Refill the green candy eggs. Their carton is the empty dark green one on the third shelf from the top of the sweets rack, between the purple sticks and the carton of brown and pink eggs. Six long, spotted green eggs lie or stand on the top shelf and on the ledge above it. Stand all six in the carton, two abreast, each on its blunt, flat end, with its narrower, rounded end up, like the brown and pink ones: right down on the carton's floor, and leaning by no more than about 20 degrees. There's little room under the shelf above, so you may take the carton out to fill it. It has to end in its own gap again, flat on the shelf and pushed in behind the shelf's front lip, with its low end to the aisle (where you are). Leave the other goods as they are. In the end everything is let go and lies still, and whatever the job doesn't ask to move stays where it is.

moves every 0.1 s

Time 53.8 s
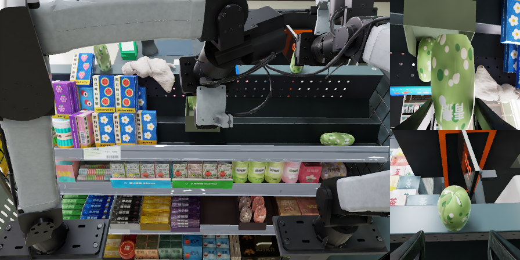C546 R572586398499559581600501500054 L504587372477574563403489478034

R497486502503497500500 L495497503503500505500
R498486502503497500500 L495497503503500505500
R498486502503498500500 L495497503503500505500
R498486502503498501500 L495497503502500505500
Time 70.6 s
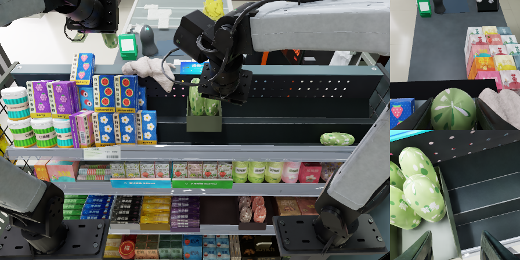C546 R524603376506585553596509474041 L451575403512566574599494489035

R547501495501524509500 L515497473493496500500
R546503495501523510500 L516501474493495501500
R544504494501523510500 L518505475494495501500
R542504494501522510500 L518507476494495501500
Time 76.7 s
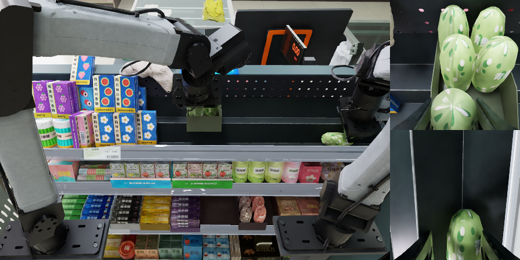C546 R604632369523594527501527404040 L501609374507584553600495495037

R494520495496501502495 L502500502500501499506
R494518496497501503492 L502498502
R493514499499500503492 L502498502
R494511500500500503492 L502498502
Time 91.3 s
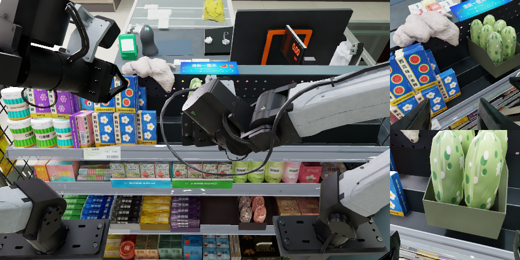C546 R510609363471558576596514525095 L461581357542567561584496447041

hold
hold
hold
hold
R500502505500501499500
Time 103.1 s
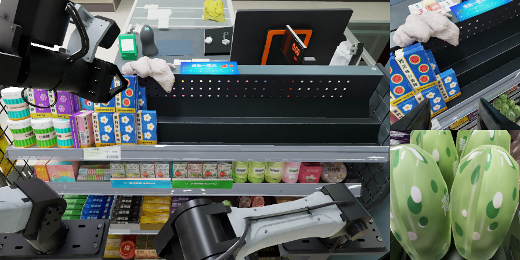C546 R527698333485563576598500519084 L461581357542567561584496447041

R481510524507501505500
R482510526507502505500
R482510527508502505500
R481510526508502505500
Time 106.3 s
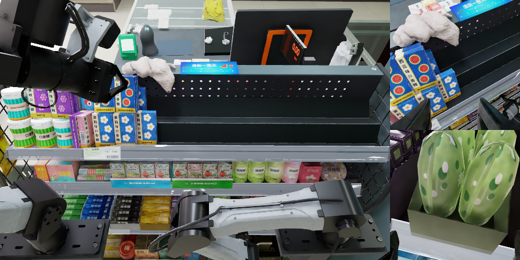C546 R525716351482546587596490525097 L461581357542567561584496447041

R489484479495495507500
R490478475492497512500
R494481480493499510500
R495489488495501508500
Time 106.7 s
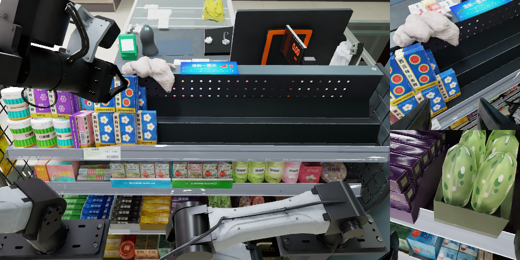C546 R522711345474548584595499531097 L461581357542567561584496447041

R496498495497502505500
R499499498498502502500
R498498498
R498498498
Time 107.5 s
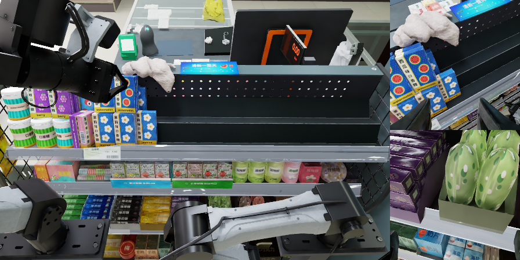C546 R521711344474549583596503528097 L461581357542567561584496447041

hold
hold
hold
hold
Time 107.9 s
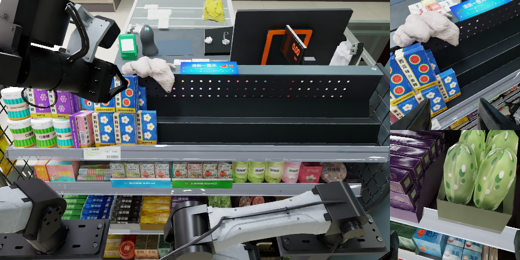C546 R522710344475549583596502528097 L461581357542567561584496447041

hold
hold
hold
hold
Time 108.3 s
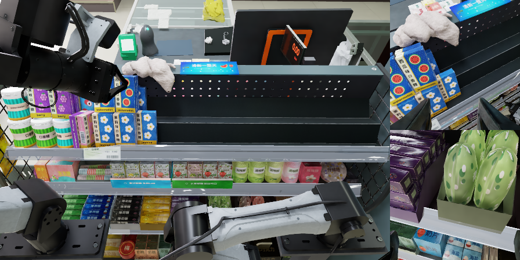C546 R522710344475549583596502528097 L461581357542567561584496447041

hold
hold
hold
hold
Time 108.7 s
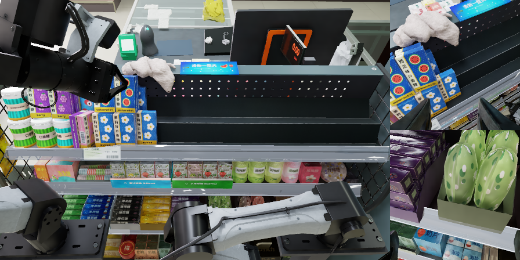C546 R522710344474549583596502528097 L461581357542567561584496447041

hold
hold
hold
hold
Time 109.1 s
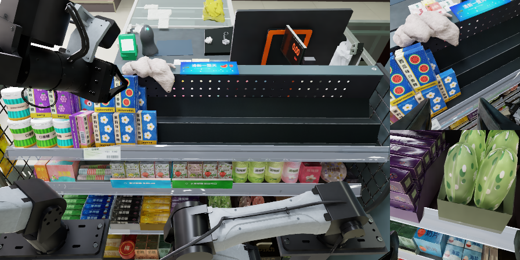C546 R522710344474549583596502528097 L461581357542567561584496447041

done
